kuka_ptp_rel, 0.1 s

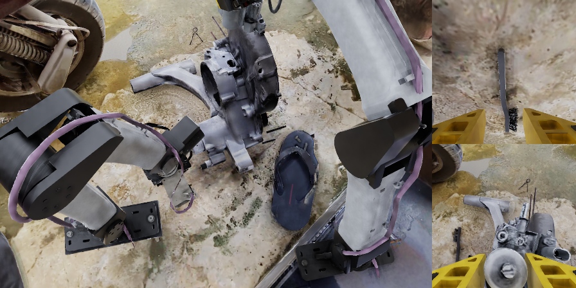R joints 15 119 133 -69 -9 -6, 416 39 455, 41 44 -80, 67 -74 -6, 31. L joints -54 94 21 -15 -8 106, 161 164 107, 12 8 -99, -61 79 -1, 30. Camera -35 12 899, 33 5 -94, 11 -99 -1

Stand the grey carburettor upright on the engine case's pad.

R: PTP_REL {A1 1.12, A2 0.79, A3 -0.13, A4 -0.21, A5 0.49, A6 0.80}
R: GRIP(0.0)
L: GRIP(30.8)
